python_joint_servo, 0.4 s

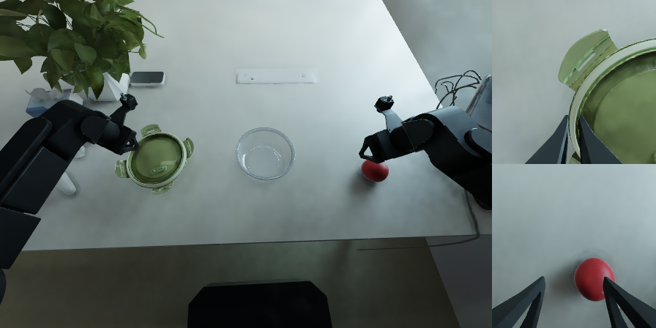R joints -86 51 86 -89 -88 -23 77, 639 -292 103, 22 7 -97, 27 -96 -1, 62. L joints 84 -47 -87 59 88 -18 -73, 698 354 75, 21 -15 -97, -50 -87 2, 11. Torso joints 160. Base. Camera 389 65 576, 43 -4 -90, -5 -100 2
right.servo_j([-1.507, 0.885, 1.507, -1.552, -1.533, -0.393, 1.345])
right.gripper.move(0.062)
left.servo_j([1.472, -0.817, -1.514, 1.037, 1.529, -0.306, -1.268])
left.gripper.move(0.011)
torso.move(0.160)
base.move(0.000, 0.000, 0.000)

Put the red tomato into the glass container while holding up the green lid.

right.servo_j([-1.504, 0.924, 1.509, -1.569, -1.535, -0.379, 1.306])
right.gripper.move(0.082)
left.servo_j([1.472, -0.817, -1.513, 1.037, 1.529, -0.306, -1.268])
left.gripper.move(0.000)
